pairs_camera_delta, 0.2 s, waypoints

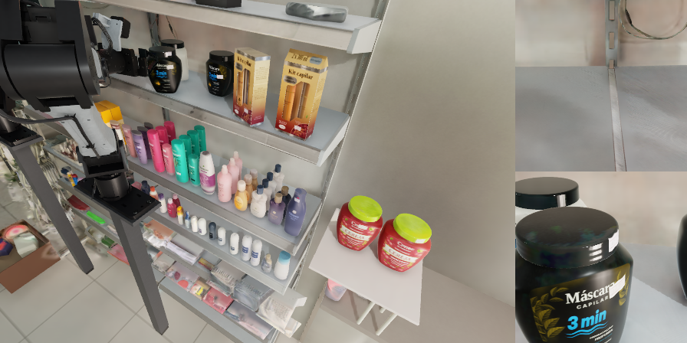R -338 -327 729, 31 -47 83, 95 23 -23, 97. L -682 -488 839, 48 -34 81, 86 36 -36, 98. Camera 600, 8 -79 -60

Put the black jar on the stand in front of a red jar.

R: position x=-4 y=-3 z=-1 rotation rx=+0.9 ry=-0.5 rz=+0.9 grip=+1 | L: position x=+0 y=+0 z=+0 rotation rx=+0.1 ry=+0.0 rz=+0.0 grip=+1
